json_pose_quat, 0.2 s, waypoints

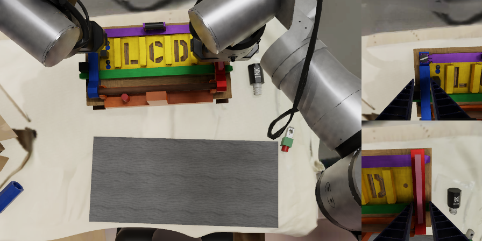R 502 -102 76, 12 -4 -99, 4 -100 4, 32. L 527 183 78, 24 -2 -97, 5 -100 3, 31. Camera 304 1 749, 10 -3 -100, 0 -100 3
{"right": {"position": [0.502, -0.102, 0.076], "rotation": [0.021, 0.998, 0.023, 0.057], "gripper": 0.032}, "left": {"position": [0.527, 0.183, 0.078], "rotation": [0.014, 0.992, 0.024, 0.121], "gripper": 0.031}}

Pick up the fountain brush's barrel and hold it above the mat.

{"right": {"position": [0.500, -0.100, 0.091], "rotation": [0.019, 0.998, 0.030, 0.060]}, "left": {"position": [0.512, 0.185, 0.094], "rotation": [0.016, 0.992, 0.017, 0.122], "gripper": 0.048}}
